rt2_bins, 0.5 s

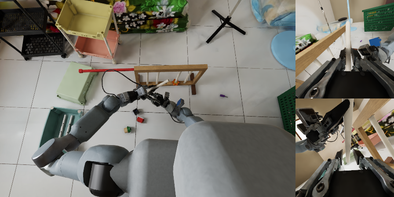R 390 145 222, 37 90 22, 83 -21 -52, 33. L 413 79 289, 49 -83 -26, -87 -46 -17, 15. Camera 75 114 1201, 28 1 -96, 6 -100 0

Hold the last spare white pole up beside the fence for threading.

0 128 128 127 127 129 127 255 128 128 128 128 128 128 171
